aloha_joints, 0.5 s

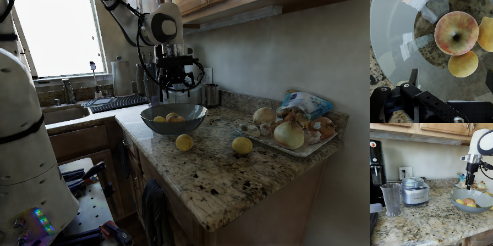R joints 10 3 10 -129 0 138 -34, 515 187 155, 7 2 -100, -80 60 -4, 88. Camera 105 -472 333, 51 78 -36, 82 -57 -5
[0.183, 0.051, 0.166, -2.255, 0.001, 2.401, -0.587, 1.00]

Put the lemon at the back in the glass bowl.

[-0.031, 0.083, -0.017, -2.333, 0.143, 2.619, -0.732, 1.00]
